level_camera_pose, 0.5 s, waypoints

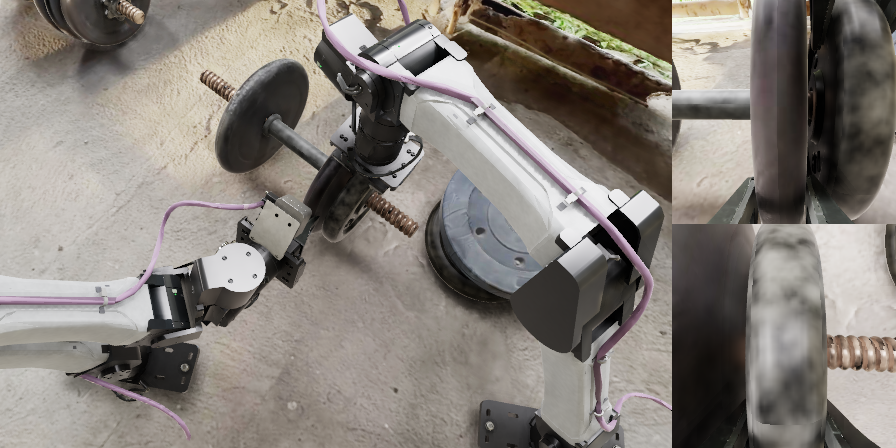R 48 591 309, -6 100 4, 78 8 -62, 30. L -41 633 262, 56 32 76, 80 3 -60, 23. Camera 758, 1 93 37, 100 -1 0
R512648327494600504578508438030 L490658316556532576580503440023

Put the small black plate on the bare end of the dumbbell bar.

R514638327489599513577517439045 L491656316558530576580501439000
